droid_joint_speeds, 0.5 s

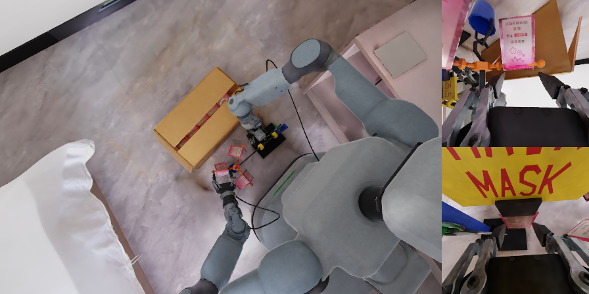R joints 8 71 -97 69 14 41 -62, 238 -94 130, -66 5 -75, 13 99 -4, 58. L joints 21 -21 90 -115 141 22 41, 307 156 219, 72 -48 -50, 60 79 11, 69. Camera 289 177 1285, 9 -10 -99, -75 -66 0

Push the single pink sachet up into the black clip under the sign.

[0.00, 0.00, 0.00, 0.00, 0.00, 0.00, 0.00, 0.82, 0.00, 0.00, 0.00, 0.00, 0.00, 0.00, 0.00, 0.27]
